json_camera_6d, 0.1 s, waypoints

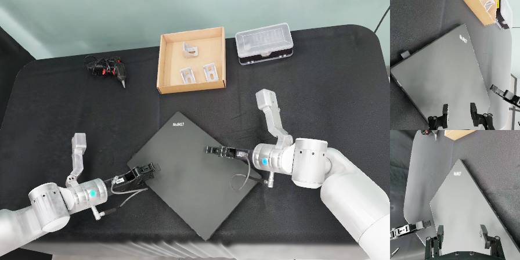R 57 51 861, -64 -5 77, 76 13 64, 59. L -112 108 885, 74 -21 64, 45 -55 -70, 37. Camera 873, -21 -43 -88
{"right": {"position": [0.057, 0.051, 0.861], "rotation": [0.134, -0.990, 0.047, 0.760, 0.133, 0.636], "gripper": 0.059}, "left": {"position": [-0.112, 0.108, 0.885], "rotation": [-0.501, -0.807, 0.313, 0.449, -0.552, -0.702], "gripper": 0.037}}

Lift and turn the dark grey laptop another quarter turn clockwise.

{"right": {"position": [0.053, 0.022, 0.882], "rotation": [0.049, -0.999, 0.006, 0.743, 0.041, 0.668], "gripper": 0.070}, "left": {"position": [-0.110, 0.149, 0.877], "rotation": [-0.552, -0.748, 0.368, 0.445, -0.638, -0.628], "gripper": 0.027}}
